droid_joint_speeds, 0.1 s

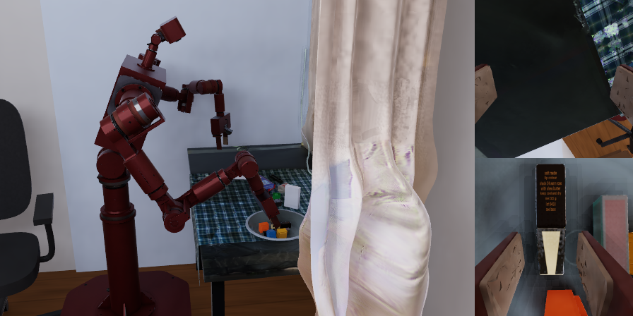R joints 144 -84 -92 -90 10 96 -5, 475 -299 32, 42 6 -91, 14 -99 0, 33. L joints 3 50 -20 -115 -72 97 -41, 358 351 118, 5 -6 -100, -47 -88 2, 74. Camera 119 -1829 850, 13 93 -34, 99 -14 0

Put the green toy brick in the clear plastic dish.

[0.10, -0.30, -0.14, -0.13, -0.33, 0.17, 0.34, 0.58, 0.00, 0.00, 0.00, 0.00, 0.00, 0.00, 0.00, 0.00]
